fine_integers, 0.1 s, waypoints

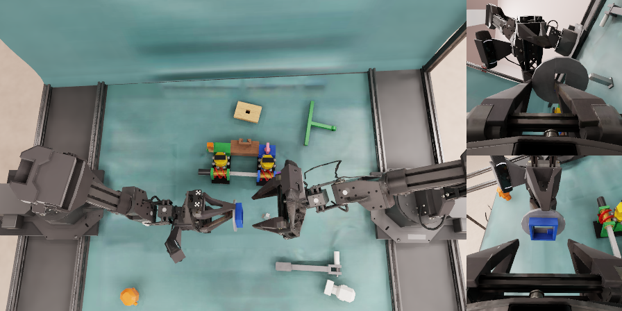R -38 -49 153, -14 88 -46, 95 -1 -32, 69. L -39 13 147, 2 -99 10, -31 -10 -95, 31. Camera -159 -6 1039, 28 2 -96, 1 -100 -1
-3791,-4913,15305,-16382,-13314,-6462,6942,-3876,1284,14741,3297,-19463,21548,3059

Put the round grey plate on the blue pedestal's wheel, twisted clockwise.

-4109,-3700,14510,-16383,-13298,-6428,6980,-3857,1257,14812,3306,-19417,21537,1016
